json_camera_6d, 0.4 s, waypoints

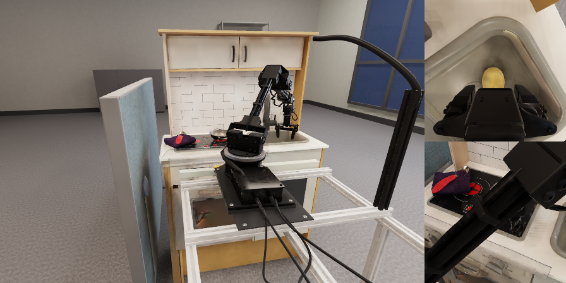R 335 -26 979, 2 94 34, 91 12 -39, 55. Camera 364, -1 -94 -33
{"arm": {"position": [0.335, -0.026, 0.979], "rotation": [0.411, -0.317, 0.855, 0.911, 0.123, -0.392], "gripper": 0.055}}

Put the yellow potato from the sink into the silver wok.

{"arm": {"position": [0.335, 0.013, 0.996], "rotation": [0.424, -0.308, 0.851, 0.905, 0.133, -0.403], "gripper": 0.056}}
